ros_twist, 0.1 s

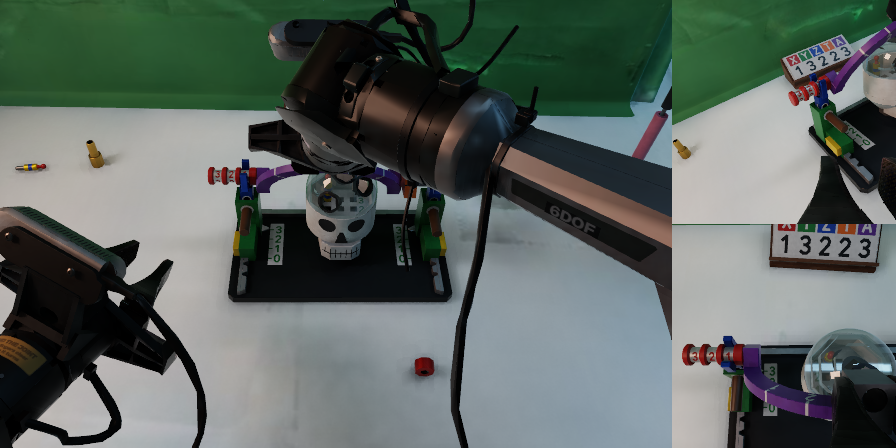R 434 28 176, 64 2 -77, 3 -100 0, 22. L 309 185 152, 90 -30 -31, -39 -89 -25, 25. Camera 17 30 537, 67 -1 -75, 1 -100 3

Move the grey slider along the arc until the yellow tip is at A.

right_twist: {linear: {x: -0.033, y: -0.012, z: -0.027}, angular: {x: 0.06, y: -0.47, z: 0.00}}
right_gripper: {position: 0.010}
left_twist: {linear: {x: 0.000, y: 0.000, z: 0.000}, angular: {x: 0.00, y: 0.00, z: 0.00}}
left_gripper: {position: 0.025}
